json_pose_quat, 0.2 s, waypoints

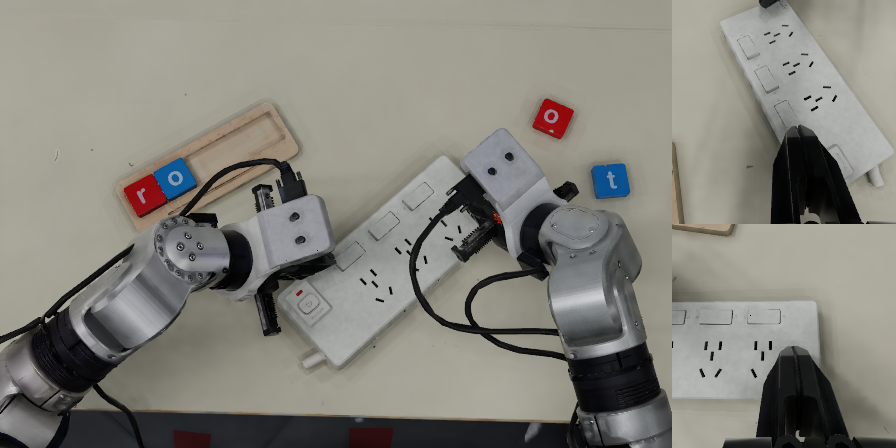R 365 -157 50, 44 50 -75, 72 -69 -4, 0. L 299 -27 57, 20 -70 -68, -96 -29 3, 0. Camera 83 -51 943, 27 2 -96, 6 -100 0
{"right": {"position": [0.365, -0.157, 0.050], "rotation": [0.155, -0.862, -0.360, -0.322], "gripper": 0.000}, "left": {"position": [0.299, -0.027, 0.057], "rotation": [0.245, 0.741, -0.541, 0.312], "gripper": 0.000}}

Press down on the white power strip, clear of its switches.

{"right": {"position": [0.371, -0.152, 0.046], "rotation": [0.146, -0.863, -0.368, -0.314]}, "left": {"position": [0.301, -0.039, 0.053], "rotation": [0.237, 0.742, -0.548, 0.304]}}
